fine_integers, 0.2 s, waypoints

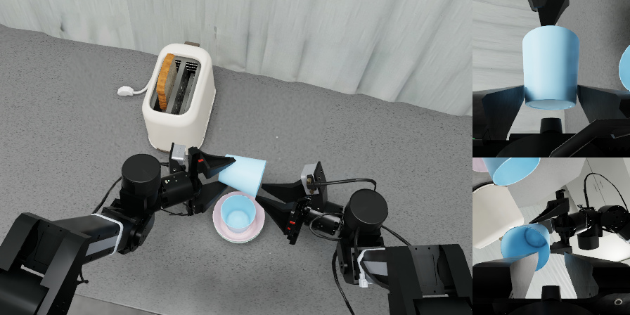R 344 -49 220, 30 95 -5, -83 28 49, 37. L 389 24 202, 50 -83 -25, -34 7 -94, 60. Camera 64 -4 991, 41 2 -91, 9 -100 2
34385,-4871,21982,-6678,16779,13313,3670,38916,2409,20162,-9105,21697,-18144,6049

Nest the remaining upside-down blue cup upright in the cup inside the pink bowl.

34905,-4050,21799,-6502,16846,13189,3696,38910,2411,20150,-9099,21690,-18155,1996
